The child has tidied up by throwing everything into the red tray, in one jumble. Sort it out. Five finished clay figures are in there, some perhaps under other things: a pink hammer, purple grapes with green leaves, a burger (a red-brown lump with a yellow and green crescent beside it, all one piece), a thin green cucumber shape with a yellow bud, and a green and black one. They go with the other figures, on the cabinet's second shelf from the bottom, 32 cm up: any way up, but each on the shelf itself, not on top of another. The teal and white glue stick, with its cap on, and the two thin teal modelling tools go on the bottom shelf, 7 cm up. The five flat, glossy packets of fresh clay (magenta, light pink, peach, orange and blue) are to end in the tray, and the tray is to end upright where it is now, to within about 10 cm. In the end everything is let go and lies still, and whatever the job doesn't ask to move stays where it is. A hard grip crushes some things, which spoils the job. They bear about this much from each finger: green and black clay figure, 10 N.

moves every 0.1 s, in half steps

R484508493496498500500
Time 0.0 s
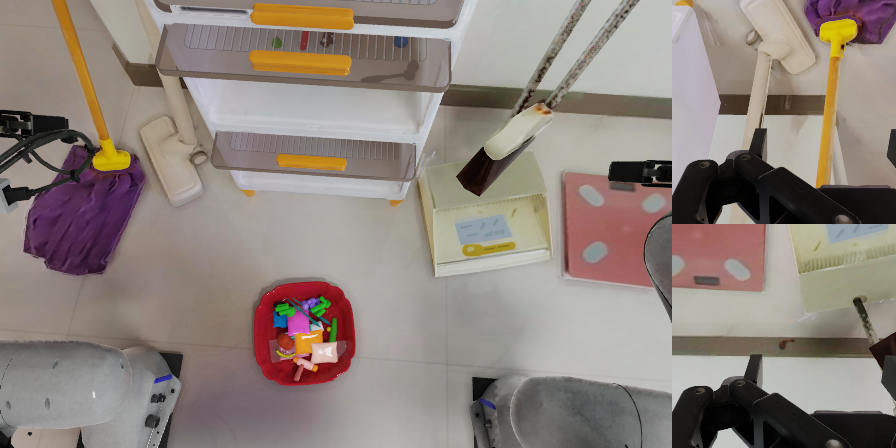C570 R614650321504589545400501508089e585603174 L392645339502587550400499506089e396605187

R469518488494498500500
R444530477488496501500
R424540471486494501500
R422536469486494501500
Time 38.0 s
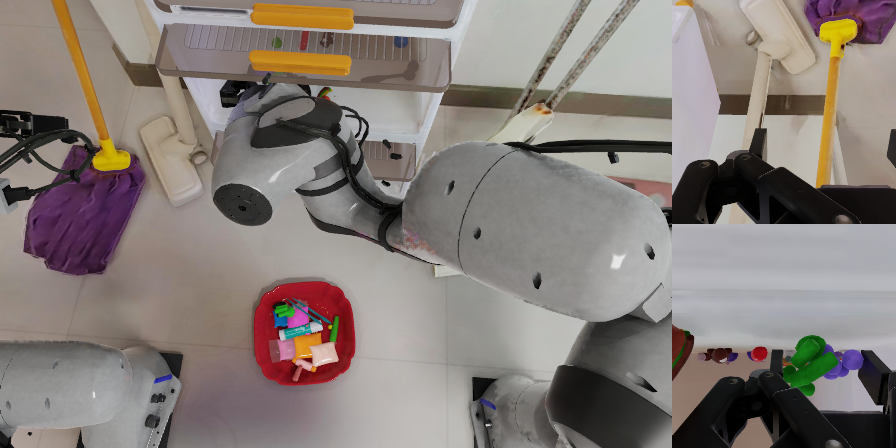C570 R474658374498545589400497500061e564585254 L392645339502587550400499506089e396605187

R494498506502496500511
R494498506502496500511
R496498504502498500506
R496496502
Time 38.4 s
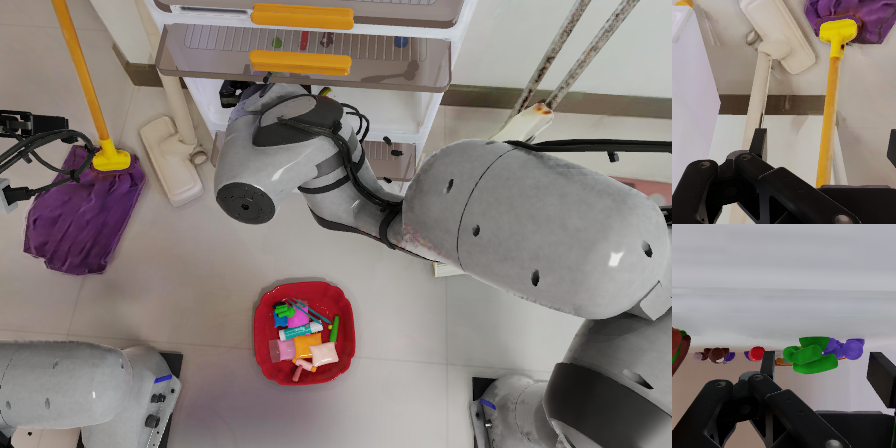C570 R474658375497544590400497498072e564585255 L392645339502587550400499506089e396605187

R496496500
R498498498
hold
hold
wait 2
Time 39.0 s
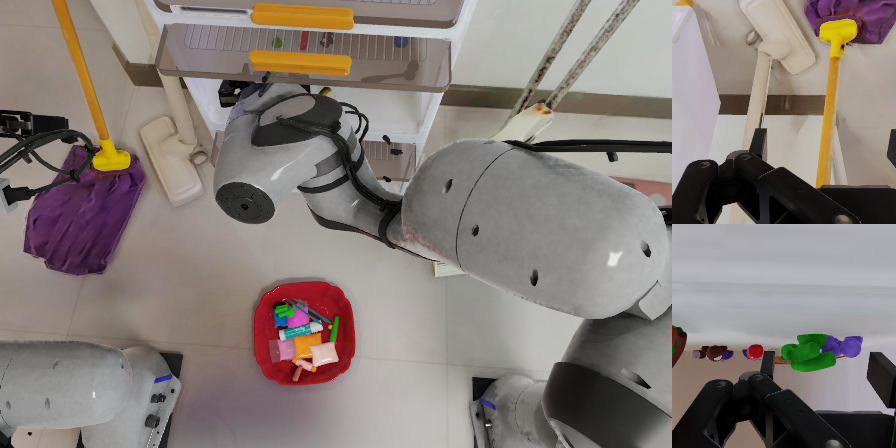C570 R473658375497544590400497498072e564585255 L392645339502587550400499506089e396605187

hold
hold
hold
hold
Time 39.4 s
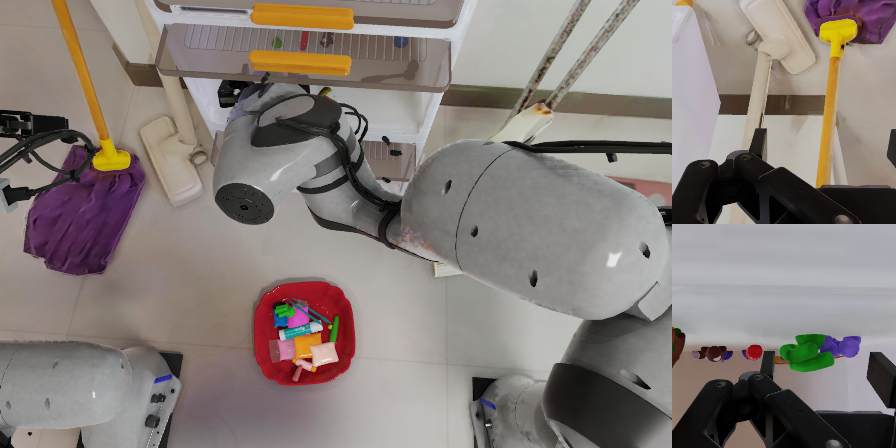C570 R473658375497544590400497498072e563585255 L392645339502587550400499506089e396605187

R501486490506500500500
R503472478514500499500
R505464450516502501500
R511460423514502501500
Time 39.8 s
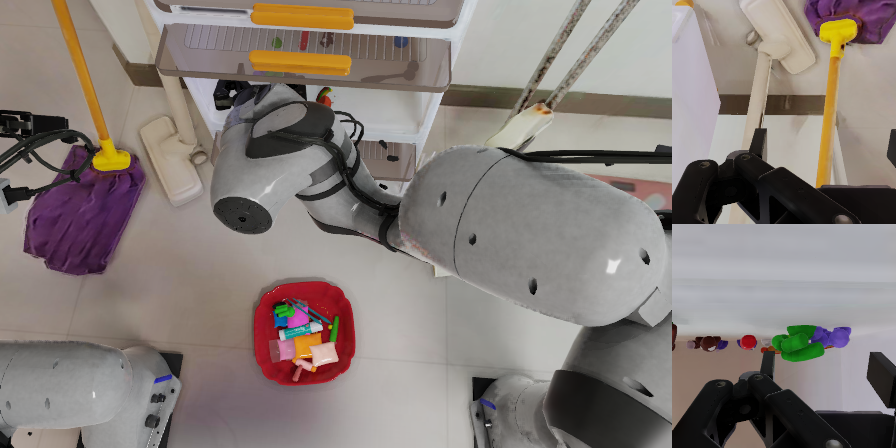C570 R471656373496539592400497497072e564584253 L392645339502587550400499506089e396605187

R518466427510502499500
R523474414504502500500
R526480408498502498500
R528486396
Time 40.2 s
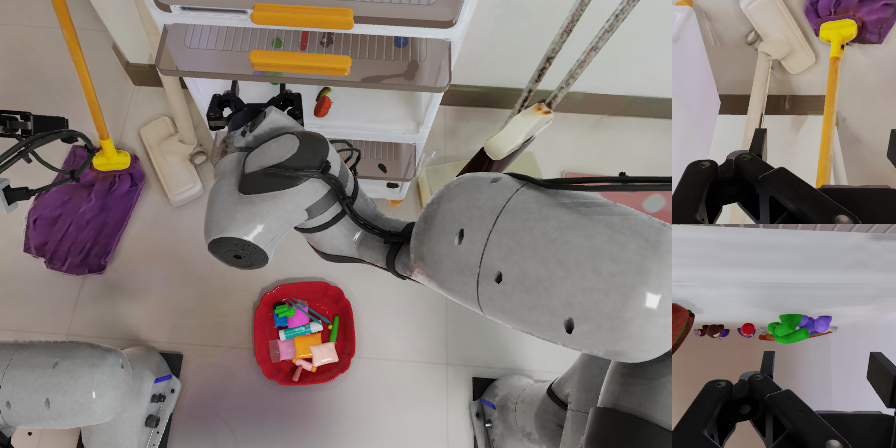C570 R471653364495536593400496496072e567582249 L392645339502587550400499506089e396605187

R527490414494504498500
R530494408492504498500
R530496406490504497500
R532498396490504495500
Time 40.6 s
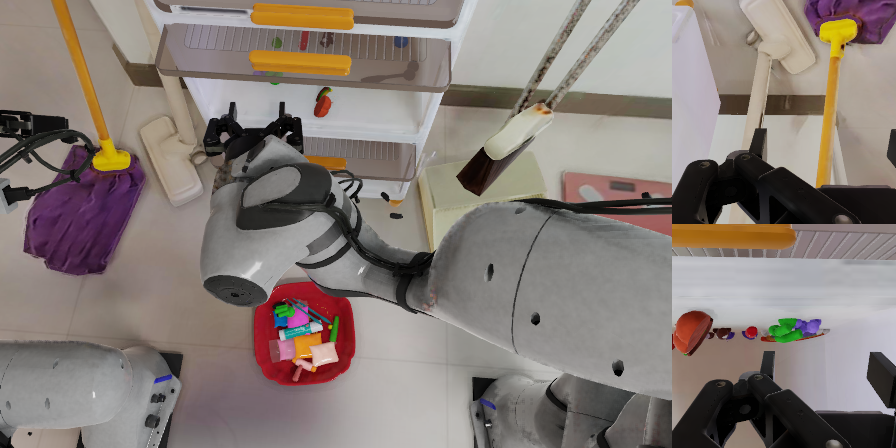C570 R471652350495538592400495497072e573580245 L392645339502587550400499506089e396605187

R529498412492504495500
R530504410487500491460
R532512408483498487460
R534518400479498483460
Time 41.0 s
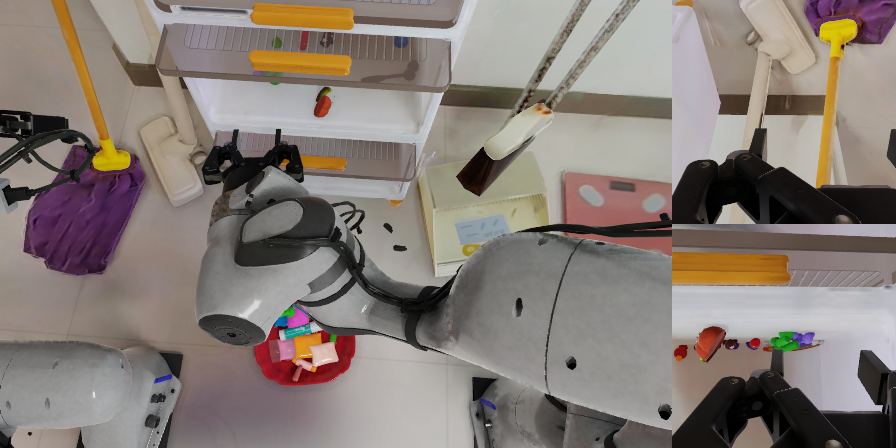C570 R472654338495543590400496496055e577579242 L392645339502587550400499506089e396605187

R531512418483498483460
R531522418479494479465
R531536420472490476475
R532540428472490476485
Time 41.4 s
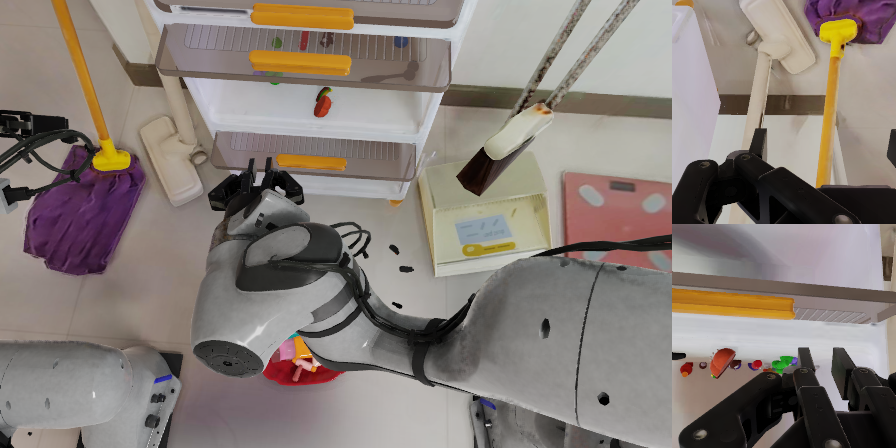C570 R473658327496553585400503494019e581578240 L392645339502587550400499506089e396605187

R528550430468486472494
R526562432462480470500
R524572434458476469500
R522576437456472469500
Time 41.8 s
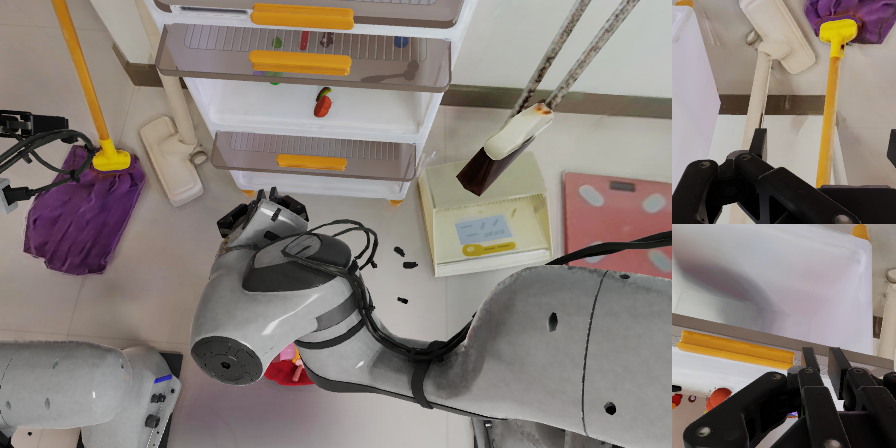C570 R475668319498567574402514485016e582578239 L392645339502587550400499506089e396605187

R522576441456470471500
R520578441454470473500
R518578441454468475500
R516580439454466477500
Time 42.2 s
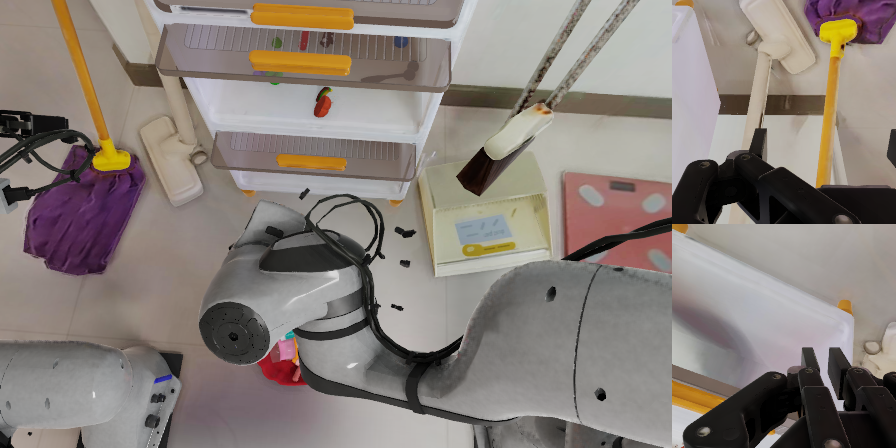C570 R477679311499581558408521468016e582578240 L392645339502587550400499506089e396605187

R512582439455464479500
R510584439455464479500
R510584441455462481500
R508582441455462483500
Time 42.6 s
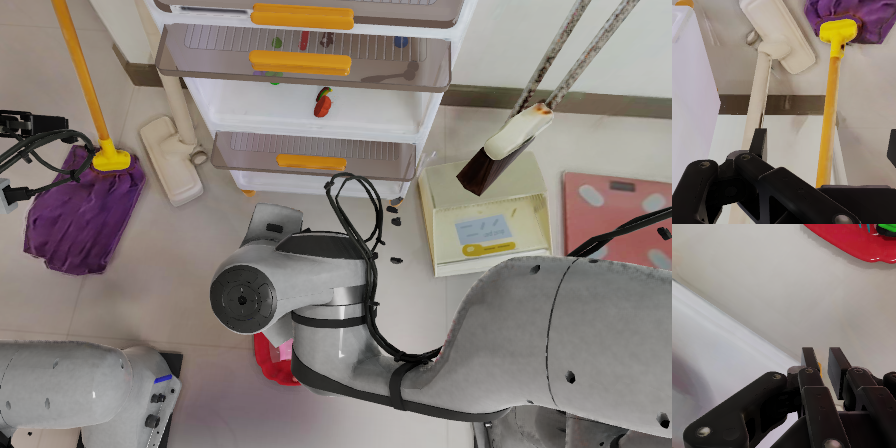C570 R479692303500592539417521449016e579578241 L392645339502587550400499506089e396605187

R509582443455460487500
R507580443455460489500
R507582443455460493500
R507580443456460495500
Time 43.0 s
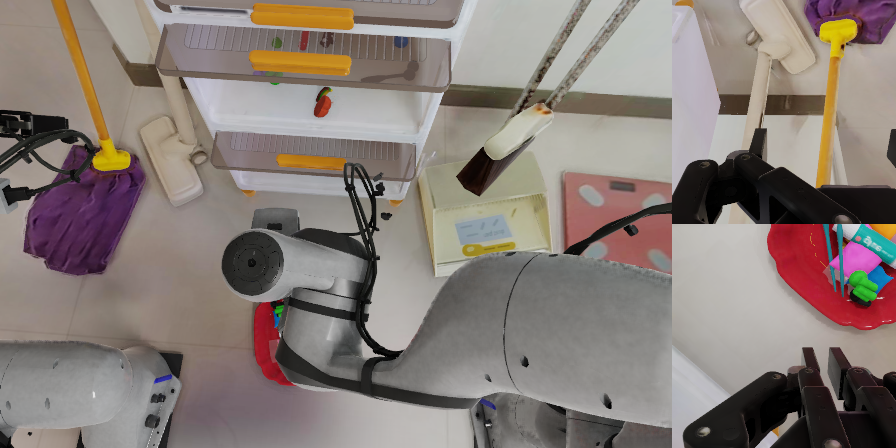C570 R481704295501598518428513432016e574579243 L392645339502587550400499506089e396605187

R503558458468470498500
R500552466476478499500
R498546470482482501500
R496546472484486503500
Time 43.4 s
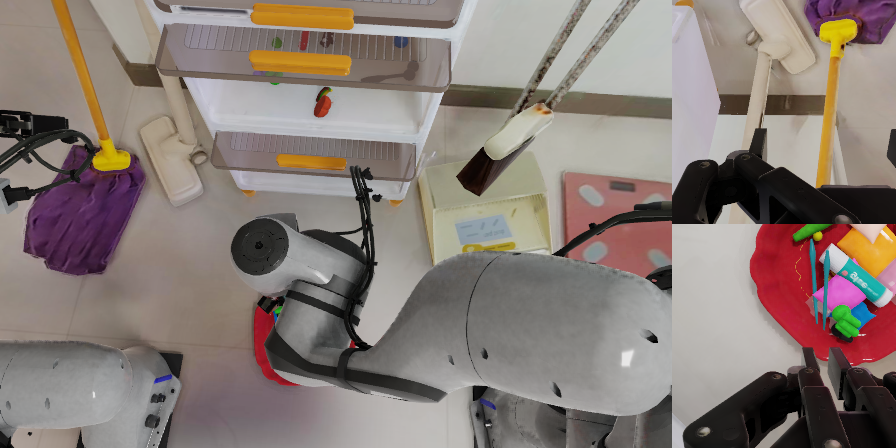C570 R482712290502600506436506424016e569581244 L392645339502587550400499506089e396605187

R496542474486488503500
R497536476488490503500
R497524480492492502500
R495520482494492502500
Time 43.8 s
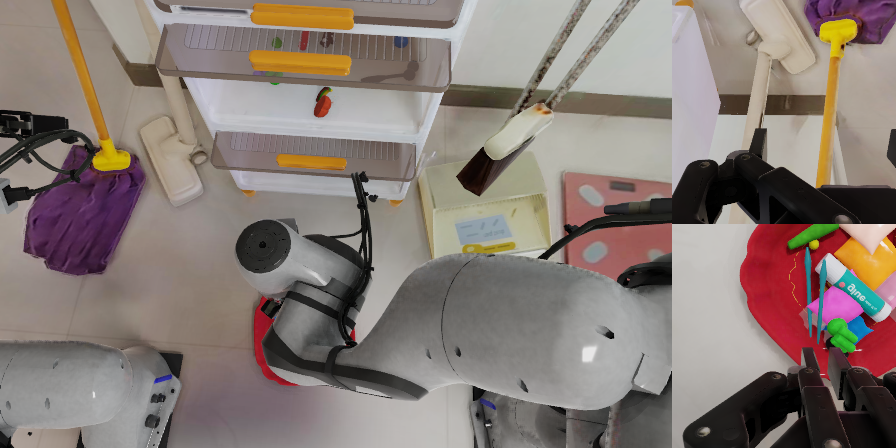C570 R482718289502600503438503421016e566582245 L392645339502587550400499506089e396605187

R495516482494494504500
R495518480494496504500
R497518480494496504500
R497520482494496504500
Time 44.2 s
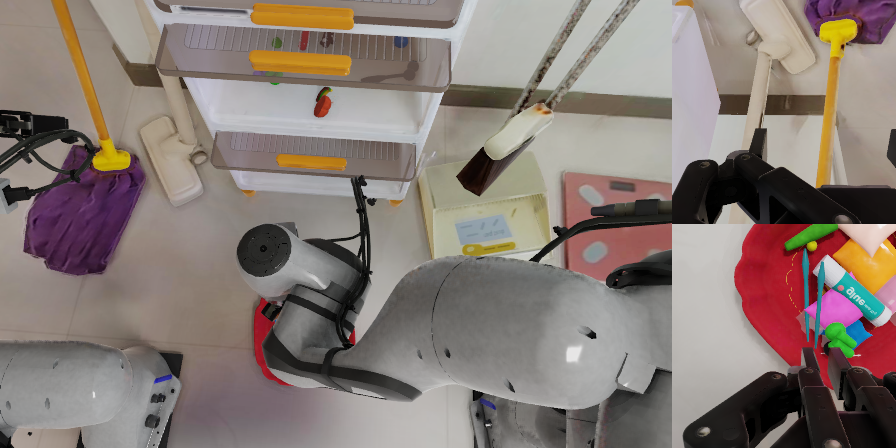C570 R482720288502600502439503421016e564583245 L392645339502587550400499506089e396605187

R497516482494496504500
R497510486496496504500
R495504486496496502500
R495500488496496502500
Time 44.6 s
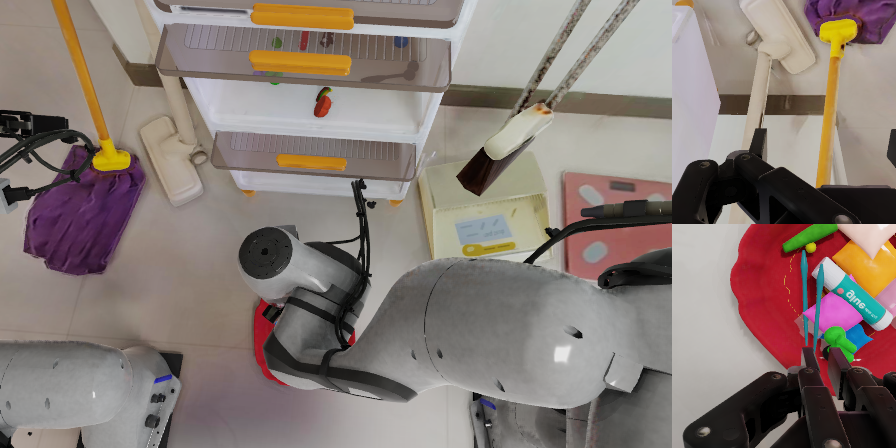C570 R482722287502600502439503421016e563583245 L392645339502587550400499506089e396605187

R495500488496496504500
R495498488496496504500
R497498490
R502498494
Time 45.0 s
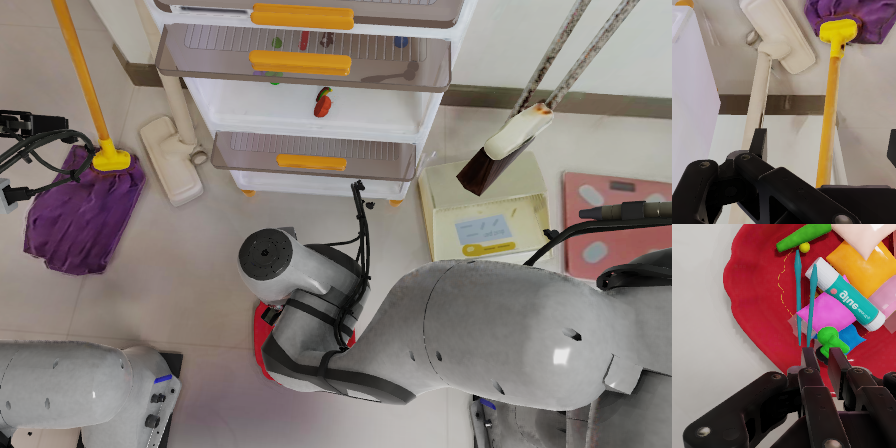C570 R481722286501600501440501420016e563583245 L392645339502587550400499506089e396605187

hold
R504498500
R504498502
R502496502
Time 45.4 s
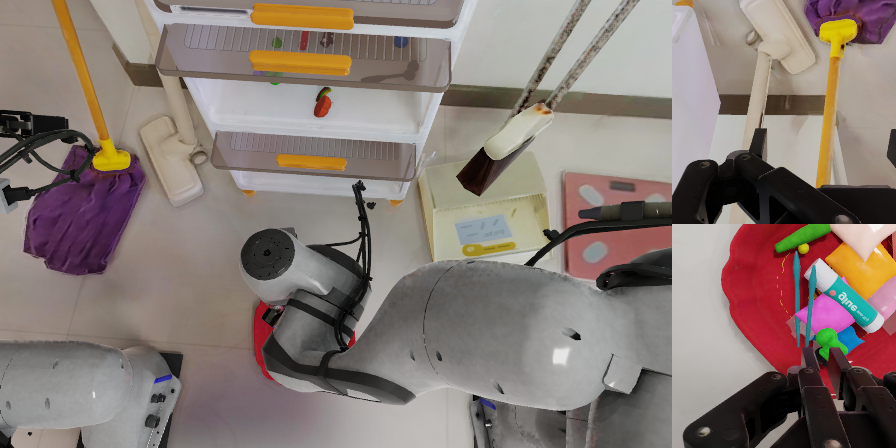C570 R481722286500600500441500419016e563583245 L392645339502587550400499506089e396605187

R502496502
R502496500
hold
hold
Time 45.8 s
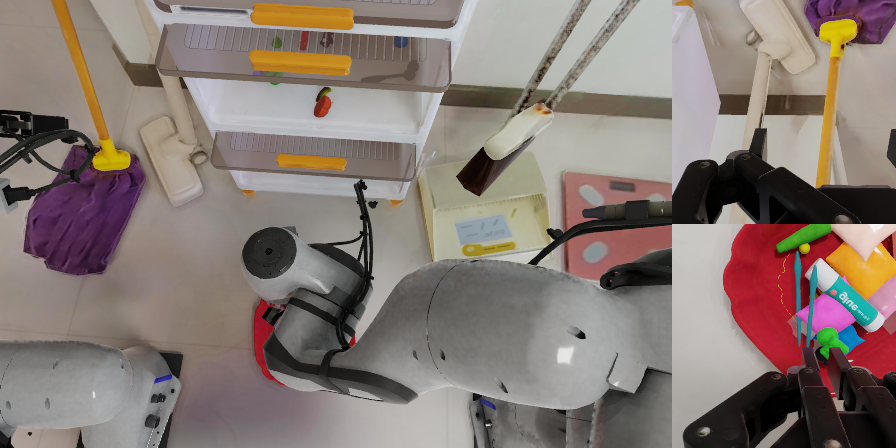C570 R481722286500600500441500420016e563583245 L392645339502587550400499506089e396605187

hold
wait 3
R508516494
R517530487
R525550480500502498500
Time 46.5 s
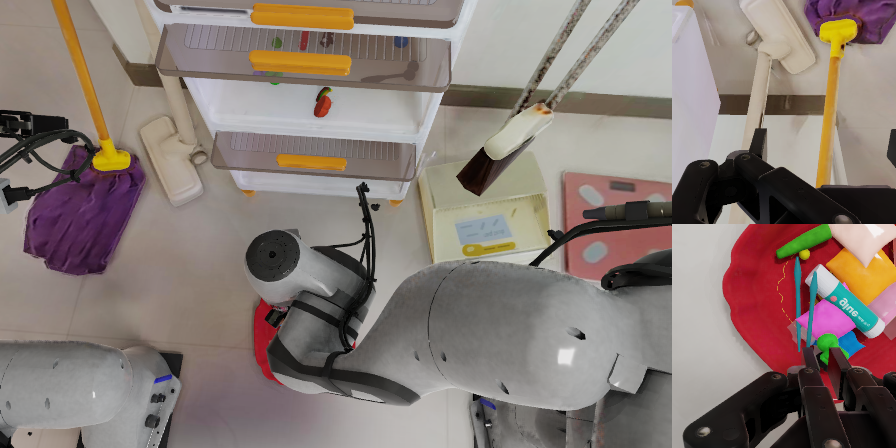C570 R483723285500600500441500419016e563583245 L392645339502587550400499506089e396605187

R531562478
R521568485
R510568493
R500560500
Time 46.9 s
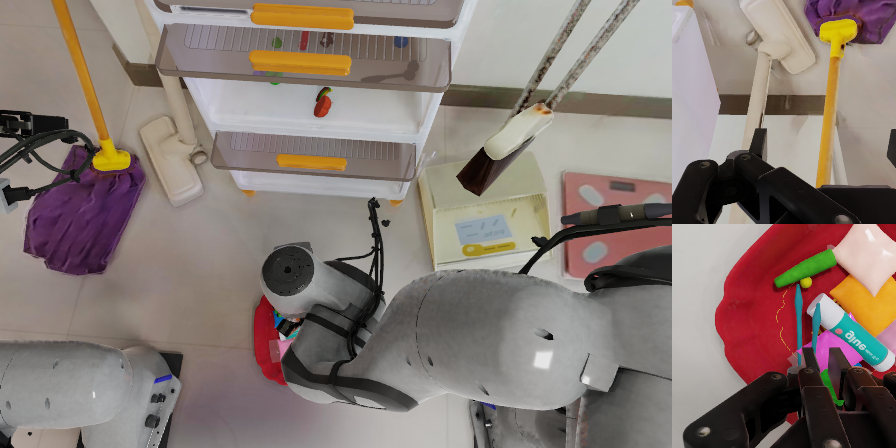C570 R487731282500600500440500420016e561584245 L392645339502587550400499506089e396605187

R494554504
R492548506
R492546506
R490534507
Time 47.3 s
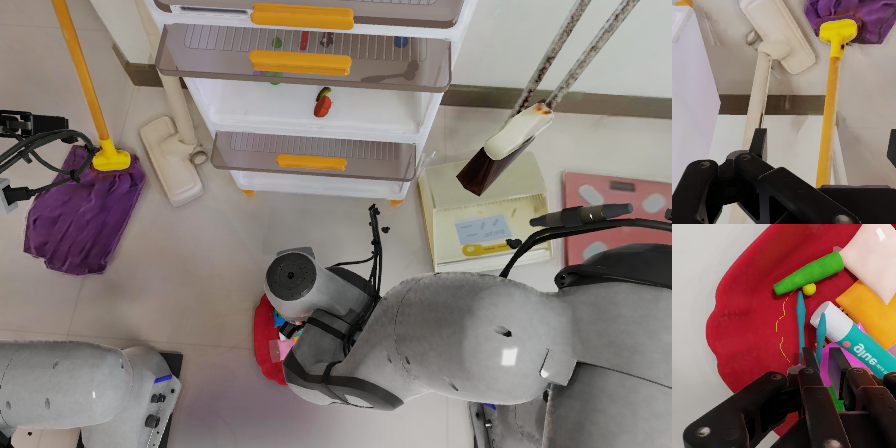C570 R487737282500600500440500420016e556586246 L392645339502587550400499506089e396605187

R490524507
R488516507
R488510507
R488510507
R488510507
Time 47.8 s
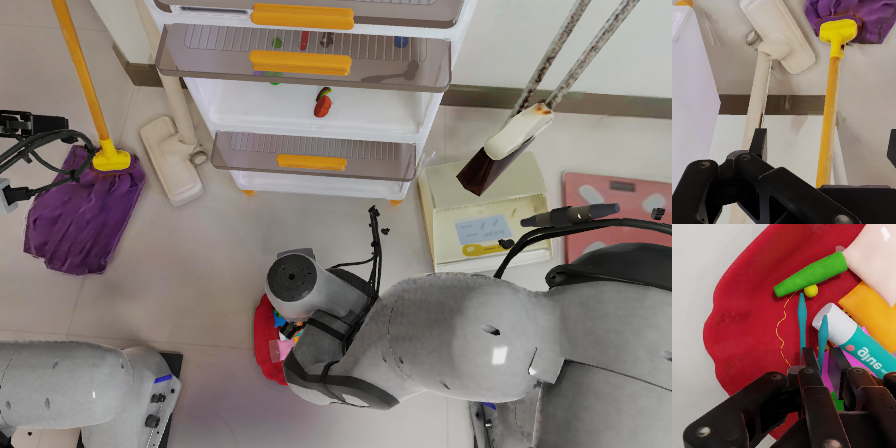C570 R487738282500600500440500420016e555587246 L392645339502587550400499506089e396605187

R490510507500500500484
R492508504500500500484
R496508502500500500486
R498504500500500500495
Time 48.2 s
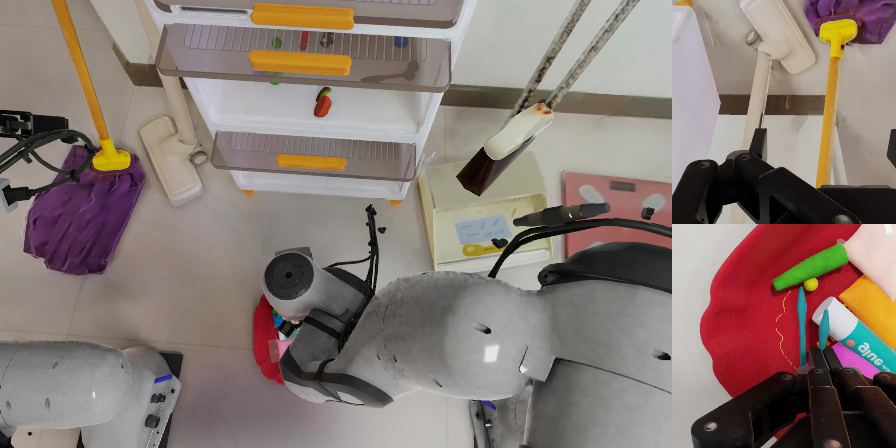C570 R486739282500600500440500420005e554587247 L392645339502587550400499506089e396605187

R500504500500500500495
R500504500500500500495
R500504500
R500504500
R500504500
R500504500
R500490500
R502476500
R502458500
R502438500
R504410498
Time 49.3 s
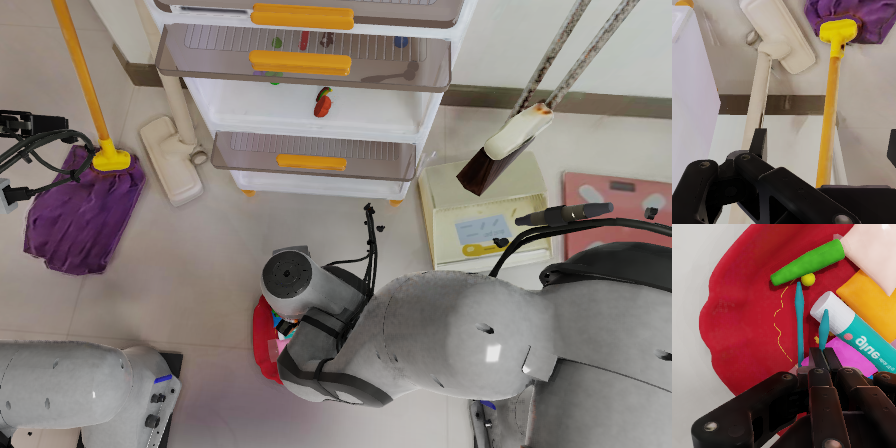C570 R485738283499600500440500420005e554587247 L392645339502587550400499506089e396605187

R510386497
R516384497
R520394495
R522422495
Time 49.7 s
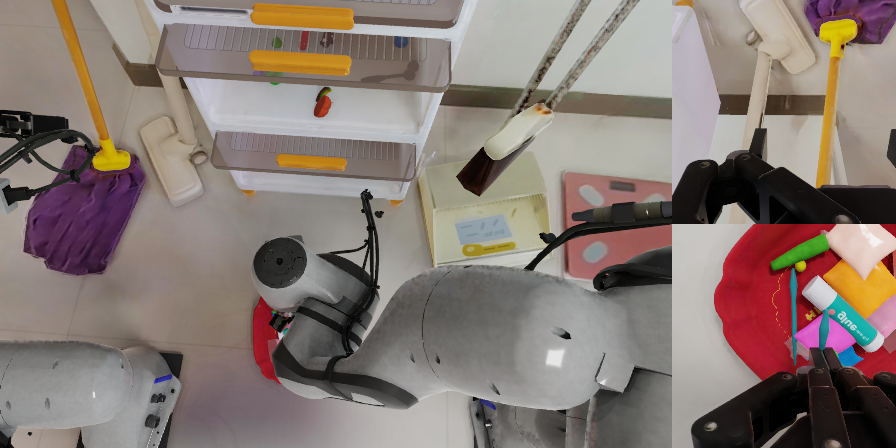C570 R483725283498600499441499419005e563583245 L392645339502587550400499506089e396605187

R524450493
R524470495502504496495
R526480494502504496495
R526482494502504496495
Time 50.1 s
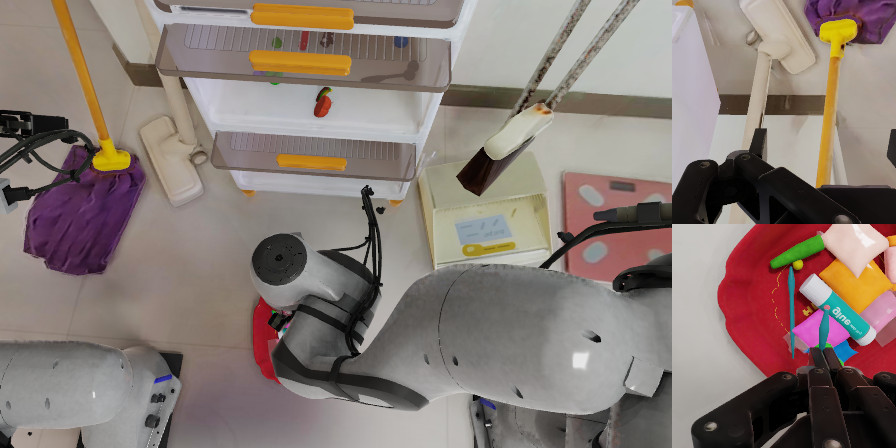C570 R483722283498600499441498419005e566582244 L392645339502587550400499506089e396605187

R524482495502504496495
R520482493
R513482491
R507488492
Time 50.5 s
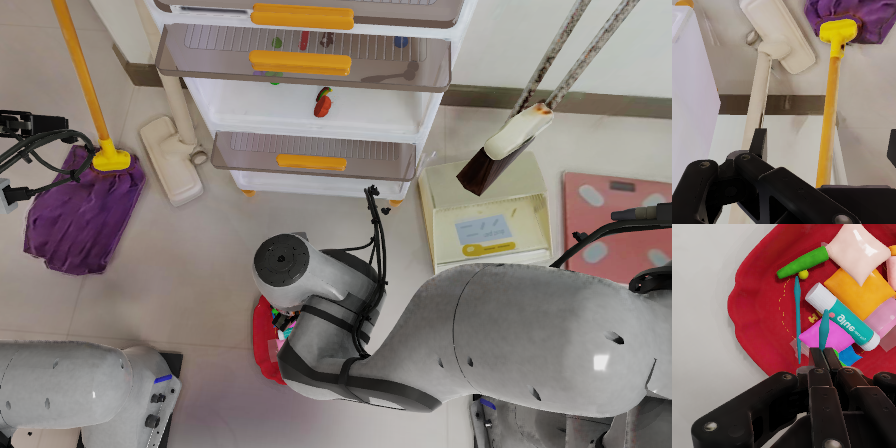C570 R486720283500600500440500420005e568581244 L392645339502587550400499506089e396605187

R504494494
hold
R498504502
R496506504
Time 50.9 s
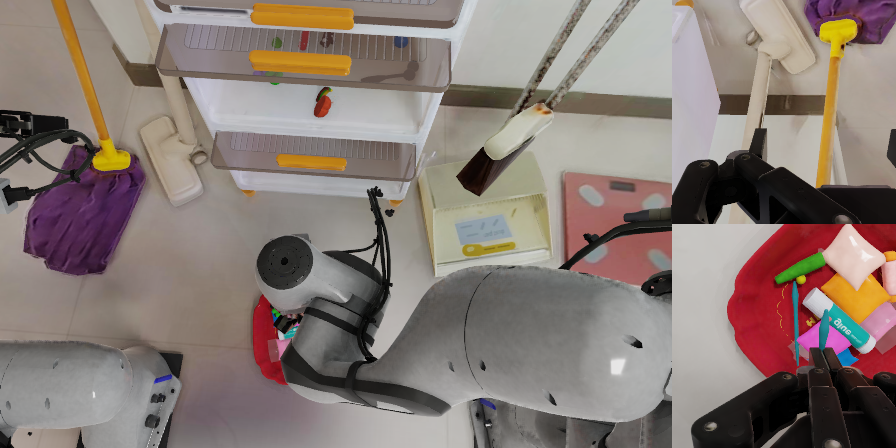C570 R486719282500600500440500420005e570580243 L392645339502587550400499506089e396605187

R496504504
R496504504
R496504502
R496504502
R496504502
R496504502
R494502502
R494502502
R494500502
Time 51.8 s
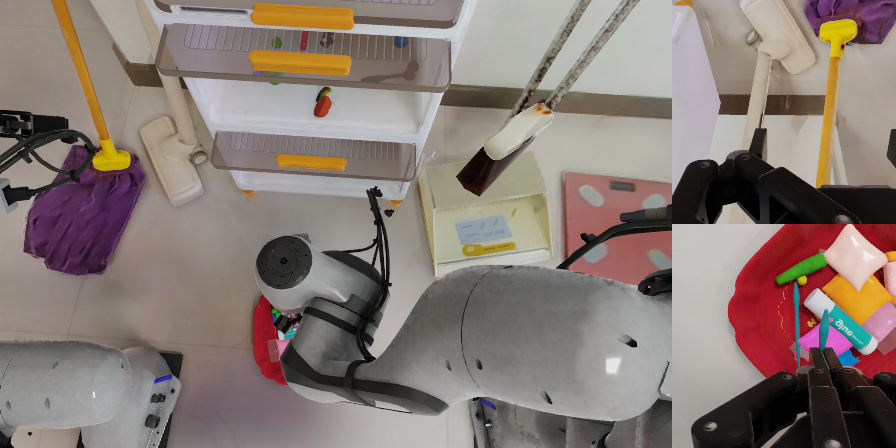C570 R486720282500600500440500420005e570581244 L392645339502587550400499506089e396605187

R494500502
R496500502
hold
hold
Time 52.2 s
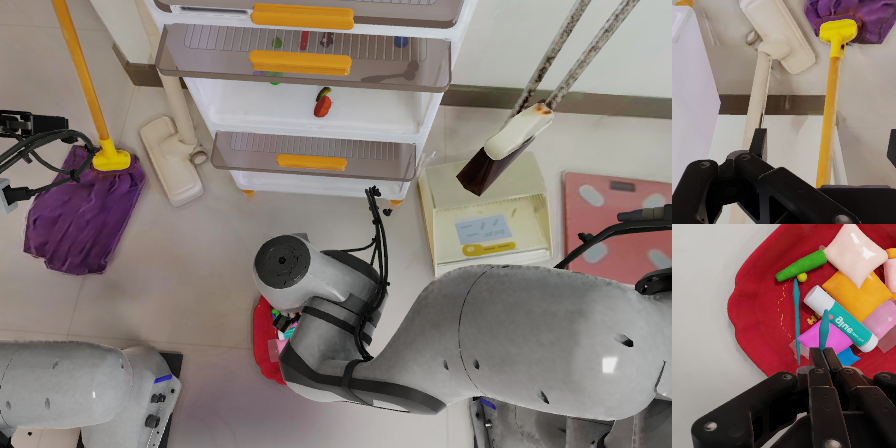C570 R486720282500600500440500420005e569581244 L392645339502587550400499506089e396605187

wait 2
R505498510506502500495
R507496522514502497495
R517494541526506496495
R524490557534510496495
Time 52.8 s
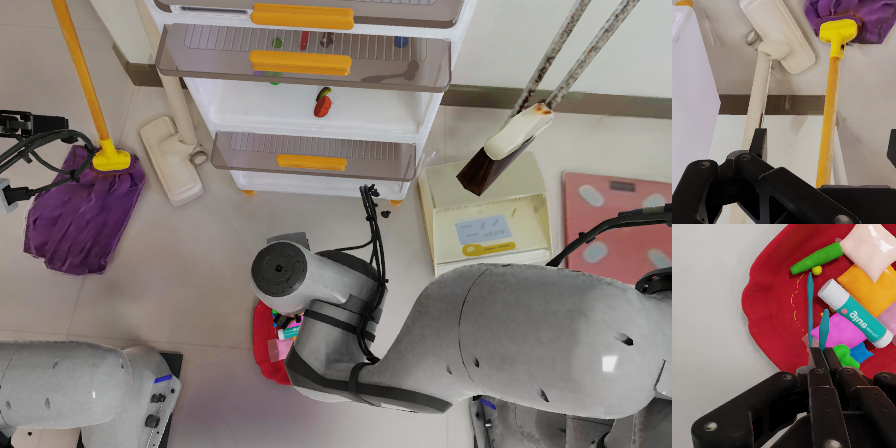C570 R487719286502600508440508420005e569581244 L392645339502587550400499506089e396605187

R530488568542514495495
R537486572546514497495
R539484574550514499495
R540484572550514499495
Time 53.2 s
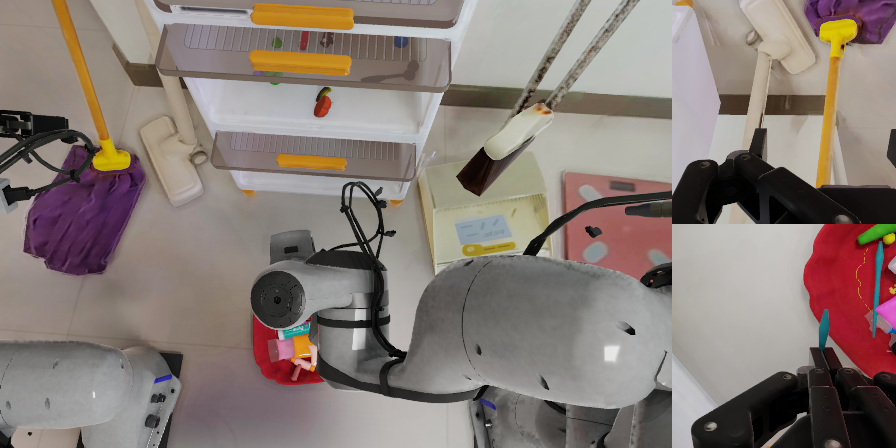C570 R490718299506594533437529428005e569581244 L392645339502587550400499506089e396605187

R540482572550514501495
R543482574550516499495
R545480575552516499495
R543480578552516499495
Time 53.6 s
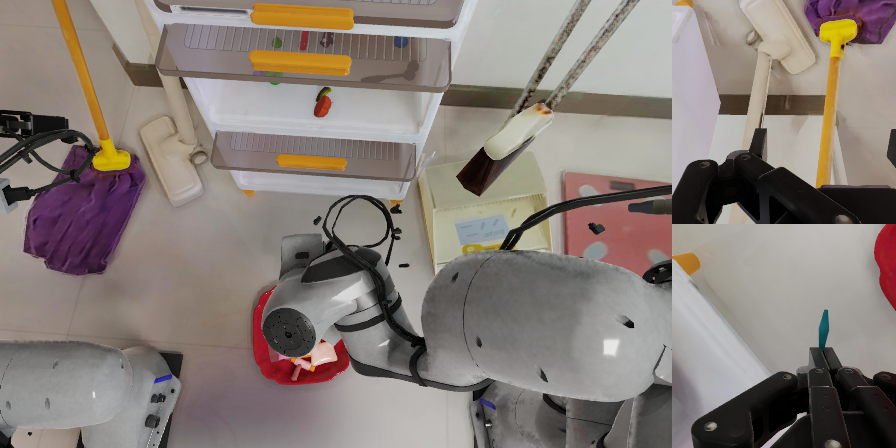C570 R495715310508583556434547441005e569581245 L392645339502587550400499506089e396605187

R541482580554514501495
R539482580554512501495
R535482584556512501495
R533482586556512501495
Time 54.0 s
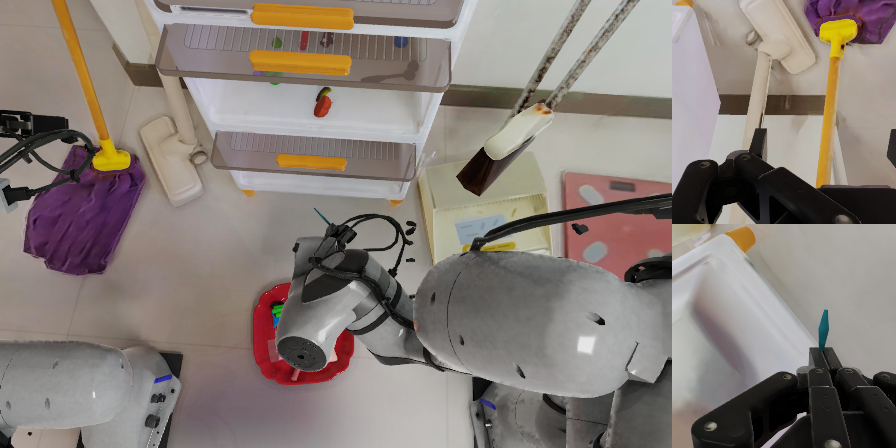C570 R501713321511567573432559456005e567582245 L392645339502587550400499506089e396605187

R530486592552510503495
R528490596548508503495
R526492591542506501495
R522498593532504502495
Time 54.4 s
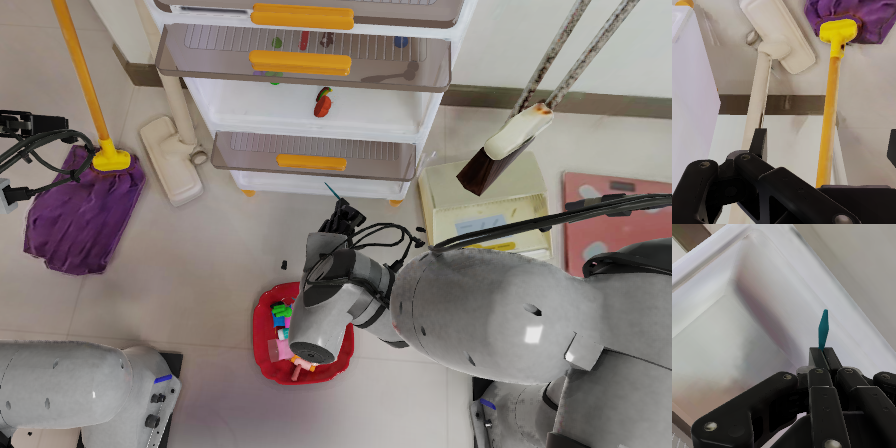C570 R505711334514548587430567474005e559585247 L392645339502587550400499506089e396605187

R518502593524504501495
R518506599518504501495
R517506579512504501495
R517510579508504502495
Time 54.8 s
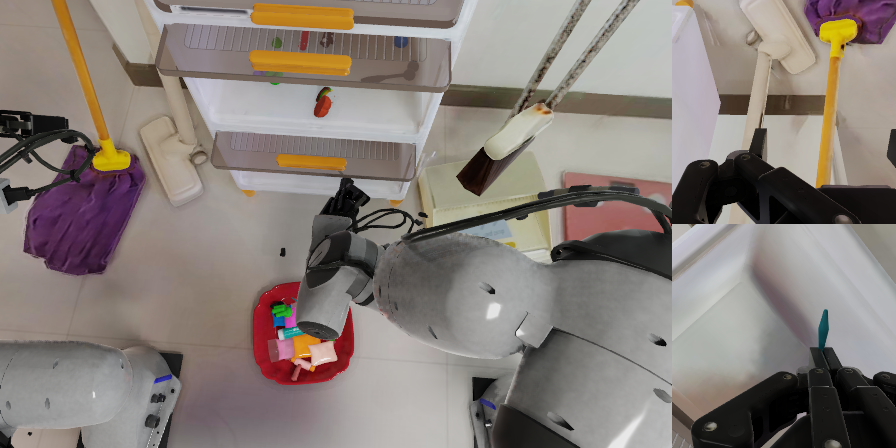C570 R508712348515538591430569482005e553589251 L392645339502587550400499506089e396605187

R515514575
R513516573
R510514558
R509516550
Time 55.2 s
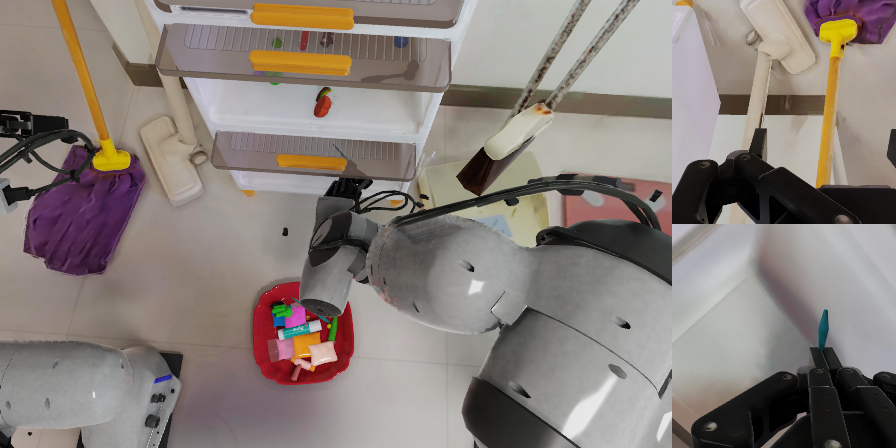C570 R510713358516537592430570484005e549592254 L392645339502587550400499506089e396605187

R506518540
R506518536
R508518534
R508518530
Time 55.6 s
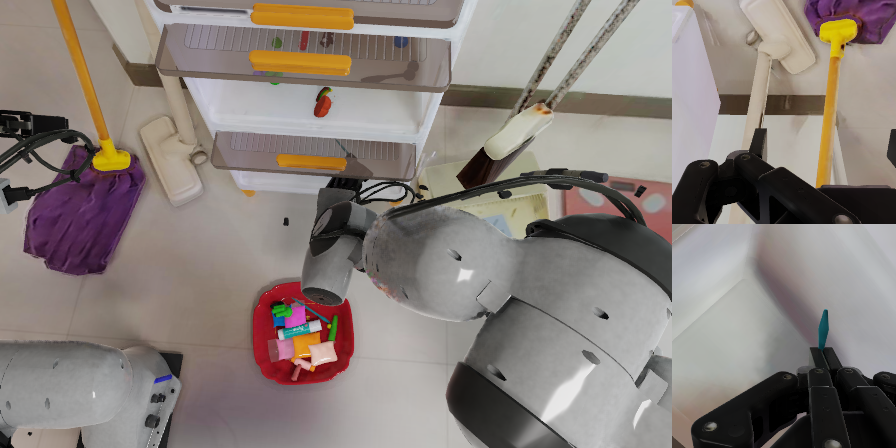C570 R510715362516536592430570484005e547594256 L392645339502587550400499506089e396605187

R508516526
R507516524
R507514524
R507514524
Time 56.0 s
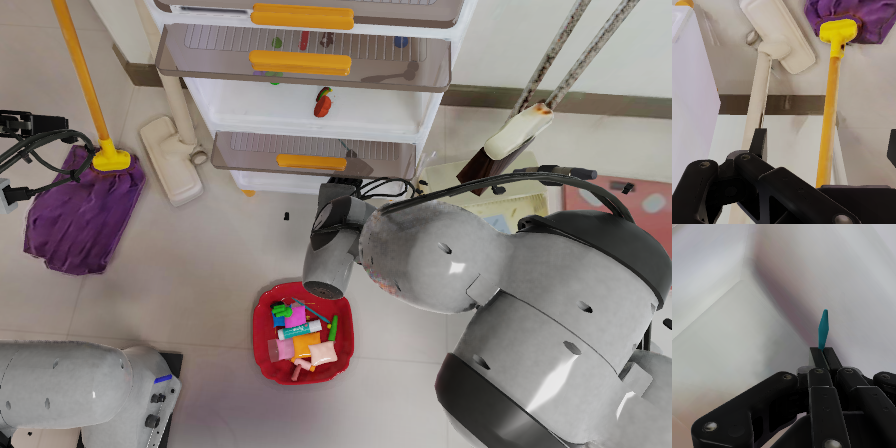C570 R510716365516536592430570484005e546595258 L392645339502587550400499506089e396605187

R507512518
R507510512
R506508508498500502514
R504506506498500502511
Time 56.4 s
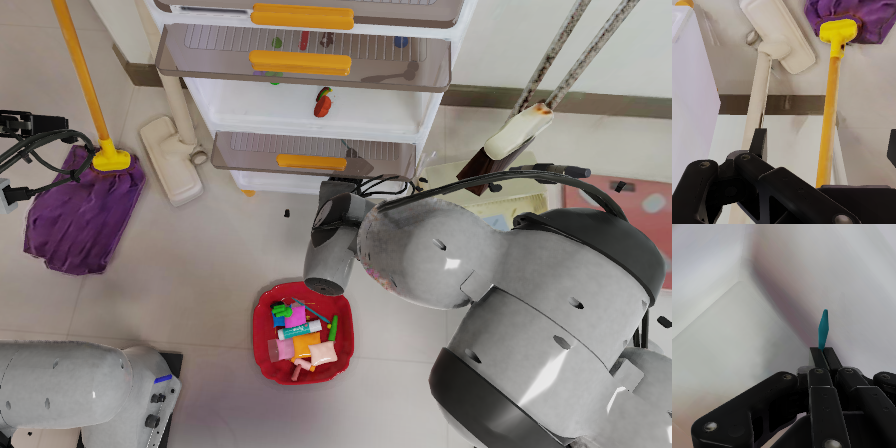C570 R511717366515537592430570484009e545596258 L392645339502587550400499506089e396605187

R506504504498500502511
R504502504
hold
hold
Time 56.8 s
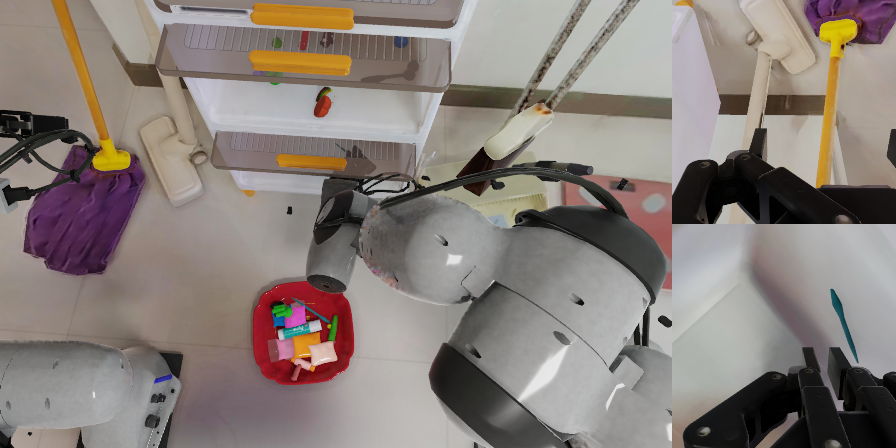C570 R511718367515537591430569484016e545596259 L392645339502587550400499506089e396605187

hold
hold
hold
hold
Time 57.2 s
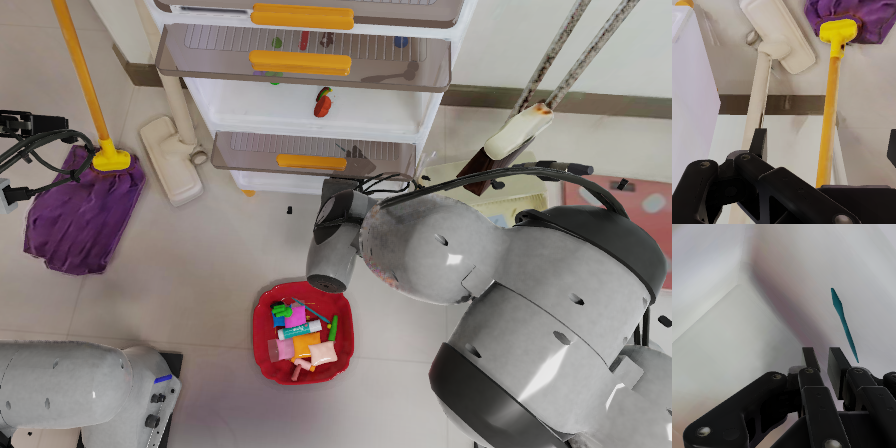C570 R511718367515537591430569483016e546596259 L392645339502587550400499506089e396605187

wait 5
R497482486504500500500
R497466476506500500500
R493454450508500498500
R493446424508500498500
R502454428506502498500
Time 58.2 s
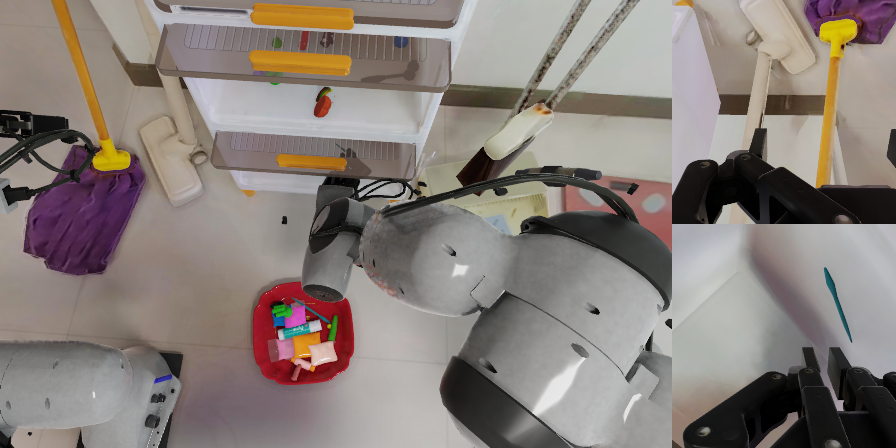C570 R508714363513535593429569484016e547594256 L392645339502587550400499506089e396605187

R507466415
R510476409498506496500
R510482397496506494500
R511484417496504494500
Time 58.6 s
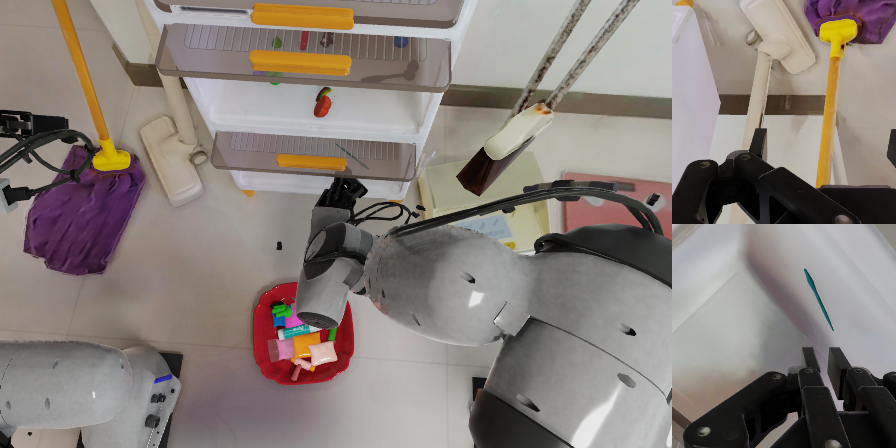C570 R505712351513536592428567483016e551590252 L392645339502587550400499506089e396605187

R509482415492502493500
R511482413483502491500
R508482403477502489500
R509482421481500491500
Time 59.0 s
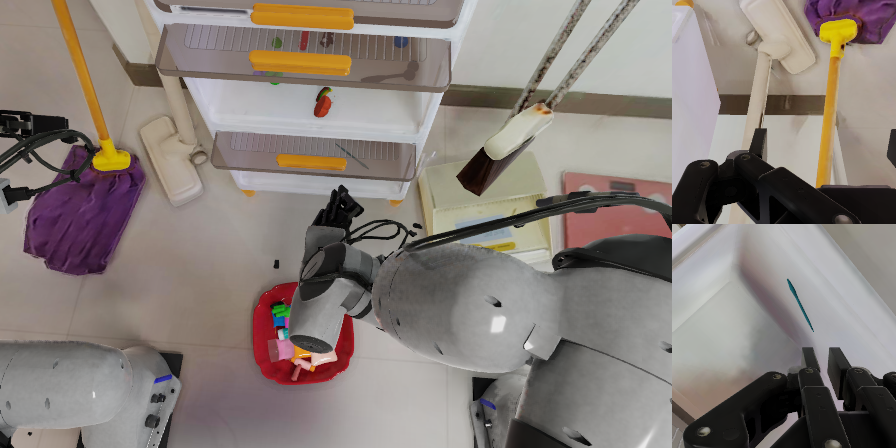C570 R503711340513542590429567479016e555587248 L392645339502587550400499506089e396605187

R505484418473498490500
R503488412463496488500
R505490426465496488500
R501486424461492490500
